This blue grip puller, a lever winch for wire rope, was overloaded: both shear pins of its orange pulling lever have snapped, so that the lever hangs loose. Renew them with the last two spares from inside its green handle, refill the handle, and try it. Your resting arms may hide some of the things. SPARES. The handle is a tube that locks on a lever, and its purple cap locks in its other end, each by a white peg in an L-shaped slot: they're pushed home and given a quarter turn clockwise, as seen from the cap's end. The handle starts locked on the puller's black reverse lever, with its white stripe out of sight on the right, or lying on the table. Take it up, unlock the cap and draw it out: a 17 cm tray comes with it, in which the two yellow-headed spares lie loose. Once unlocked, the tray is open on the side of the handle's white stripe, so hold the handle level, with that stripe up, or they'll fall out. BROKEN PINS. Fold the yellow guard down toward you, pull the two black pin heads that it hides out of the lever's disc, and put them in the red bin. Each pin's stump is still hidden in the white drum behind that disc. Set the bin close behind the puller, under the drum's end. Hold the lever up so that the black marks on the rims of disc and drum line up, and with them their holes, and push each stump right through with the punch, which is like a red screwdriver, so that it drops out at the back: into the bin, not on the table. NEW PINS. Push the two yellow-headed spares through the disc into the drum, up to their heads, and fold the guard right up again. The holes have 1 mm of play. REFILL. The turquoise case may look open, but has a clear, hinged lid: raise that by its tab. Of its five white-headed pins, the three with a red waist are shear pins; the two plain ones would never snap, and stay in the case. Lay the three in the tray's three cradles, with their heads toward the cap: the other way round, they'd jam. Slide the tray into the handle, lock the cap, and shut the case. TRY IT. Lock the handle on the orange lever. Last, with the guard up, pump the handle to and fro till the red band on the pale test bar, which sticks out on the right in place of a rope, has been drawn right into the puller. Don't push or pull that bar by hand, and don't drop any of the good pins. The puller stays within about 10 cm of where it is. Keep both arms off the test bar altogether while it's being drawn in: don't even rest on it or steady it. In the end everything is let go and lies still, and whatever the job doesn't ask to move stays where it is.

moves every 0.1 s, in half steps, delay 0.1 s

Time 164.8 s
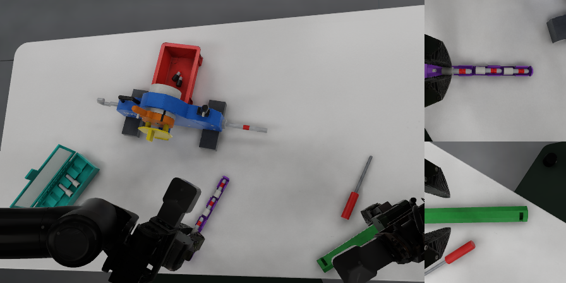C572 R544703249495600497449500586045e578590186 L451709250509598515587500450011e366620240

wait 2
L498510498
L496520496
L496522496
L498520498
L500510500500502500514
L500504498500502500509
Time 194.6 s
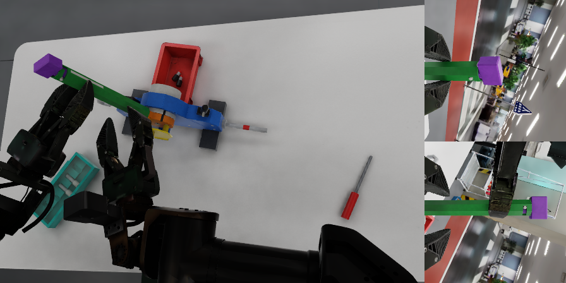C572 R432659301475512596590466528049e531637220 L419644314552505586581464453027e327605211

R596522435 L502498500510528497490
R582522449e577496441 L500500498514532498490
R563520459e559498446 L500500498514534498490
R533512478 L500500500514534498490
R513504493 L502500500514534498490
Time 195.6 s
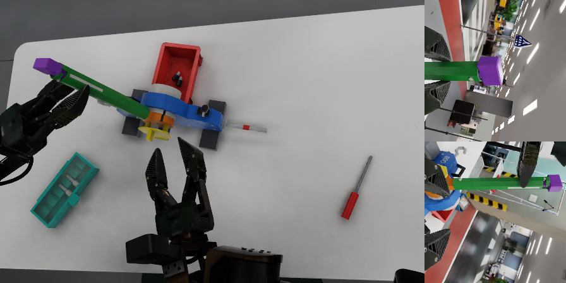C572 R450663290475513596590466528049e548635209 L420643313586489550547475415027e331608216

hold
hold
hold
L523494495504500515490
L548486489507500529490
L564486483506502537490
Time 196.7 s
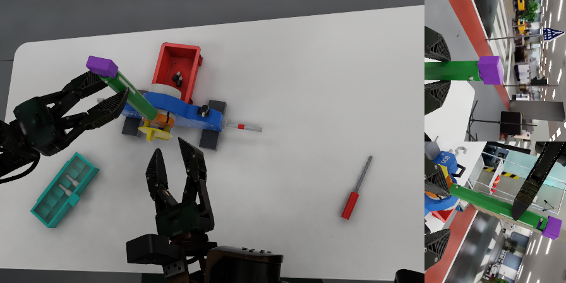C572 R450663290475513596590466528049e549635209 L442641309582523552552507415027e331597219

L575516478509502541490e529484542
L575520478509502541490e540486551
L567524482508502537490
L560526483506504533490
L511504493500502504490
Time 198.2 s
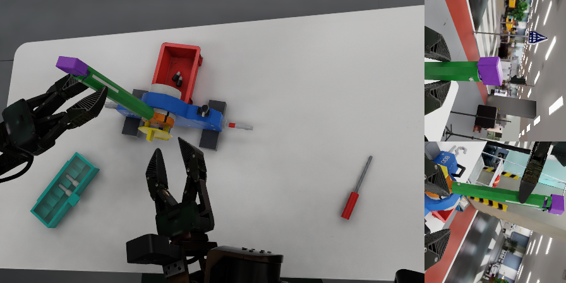C572 R450663290475513596590466528049e549635209 L426641312587498550549483414027e329605214

L541496493505500525490
L570492484508502539490
L575496480509502541490
L577502479509502543490
L581508479509502545490
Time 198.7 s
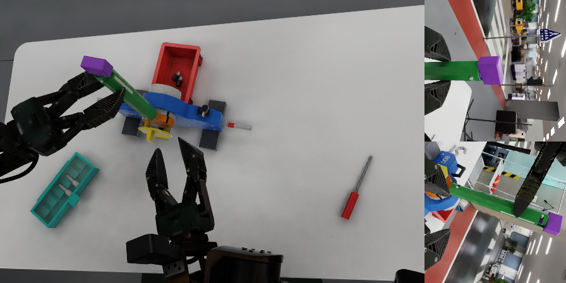C572 R450663290475513596590466528049e549635209 L441641309583521551552505414027e330601217

L581516479509502545490
L579522479509502543490e542488555
L571526480509502541490e548492558
L563526481508502537490
L515506494501502506490
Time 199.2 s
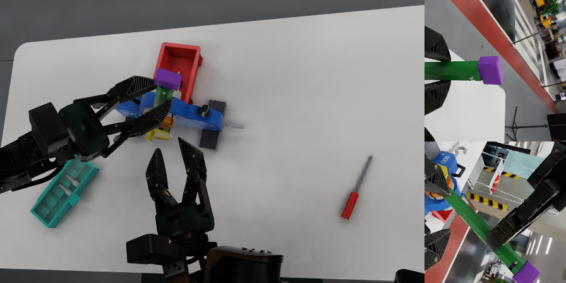C572 R450663290475513596590466528049e549635209 L459646305570546554545530416027e336598226

L469484504495502477490
L436474513490500461490
L428476516491500459490
L424482515491498457490
L422488517489498456490
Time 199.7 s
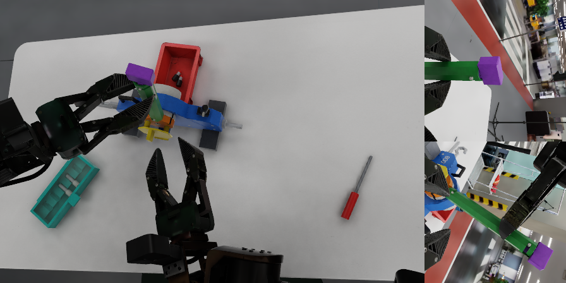C572 R450663290475513596590466528049e549635209 L445641308582526551550510414027e331601219

L428496516490498461490
L434500514492498465490
L487502505499500494490
L537504492503500523490e503498506
L570504484508502539490e512490521
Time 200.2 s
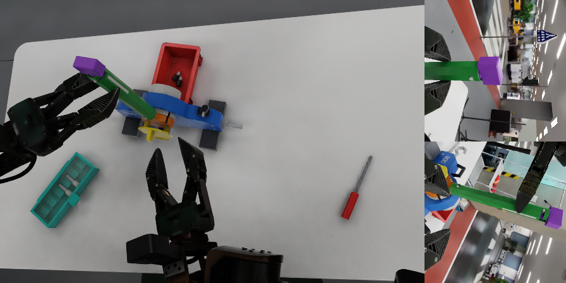C572 R450663290475513596590466528049e549635209 L438640310585517551551500414027e329604216

L577508483509500541490
L579516481509500543490
L577522481509502543490
L567524482510504539490
L560526483508502535490
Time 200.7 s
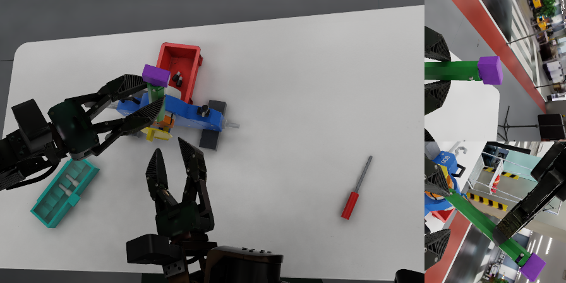C572 R450663290475513596590466528049e549635209 L456645306573542553547526415027e336600225

L535516490504502521490
L513504493501502506490
hold
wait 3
L502500498500500500523
L502500498500500500523
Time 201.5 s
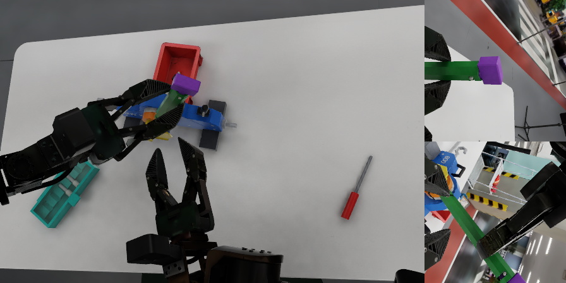C572 R450663290475513596590466528049e549635209 L460647305569548554544532416028e341599231

L500500500500500500521
L500500502500500500509
hold
hold
hold
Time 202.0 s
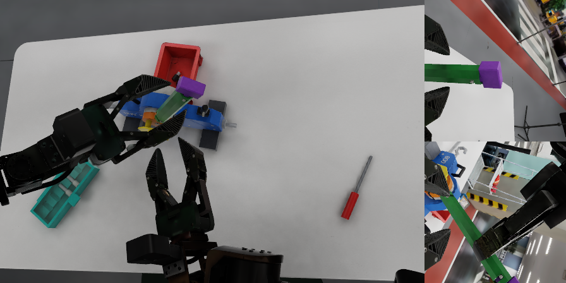C572 R450663290475513596590466528049e549635209 L460647305569548554544532416049e339598229

hold
L480488484
L459474469
L433460456
L418454446
L425464455
L442472465
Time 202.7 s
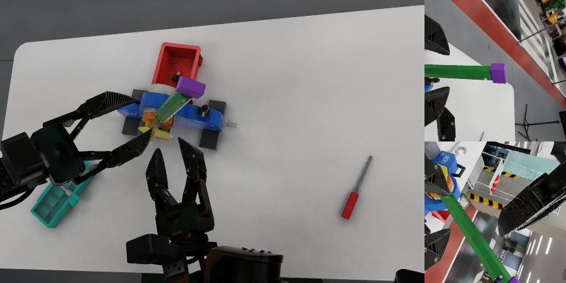C572 R450663290475513596590466528049e549635209 L445639294570548554544531416049e330594218

L472486481
L491492495
hold
hold
hold
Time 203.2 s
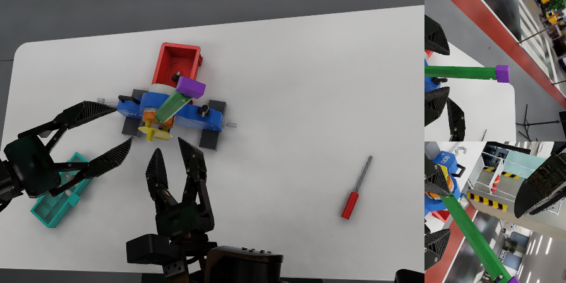C572 R450663290475513596590466528049e549635209 L442637291569548554543531416049e325593212

hold
hold
hold
hold
hold
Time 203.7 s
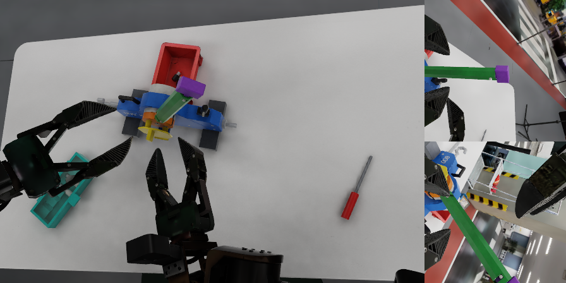C572 R450663290475513596590466528049e549635209 L441637291570548554544532416049e325593212

hold
hold
hold
hold
hold
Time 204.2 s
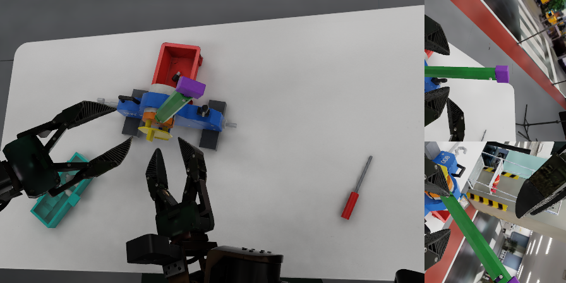C572 R450663290475513596590466528049e549635209 L441637291570548554544532416049e325593212

done
